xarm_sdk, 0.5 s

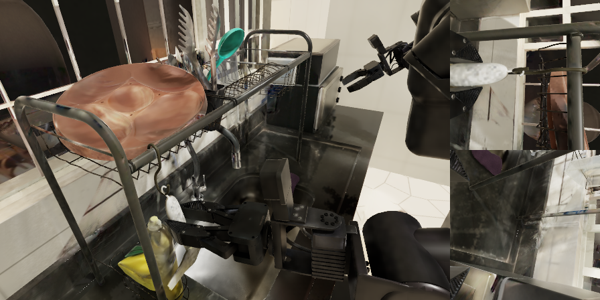R 266 -439 291, 75 33 -57, 38 -93 -3, 103. L 345 533 326, 97 19 -13, 18 -98 -1, 32. Camera 80 769 666, 48 -72 -51, -84 -54 -4
right.set_servo_cartesian([266.2, -438.9, 291.4, -176.7, -54.9, 19.4])
right.set_gripper_position(850)
left.set_servo_cartesian([345.5, 533.1, 325.8, -173.5, -82.5, 4.2])
left.set_gripper_position(264)

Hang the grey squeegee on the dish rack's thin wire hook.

left.set_servo_cartesian([345.5, 531.7, 315.1, -174.6, -82.4, 5.2])
left.set_gripper_position(0)
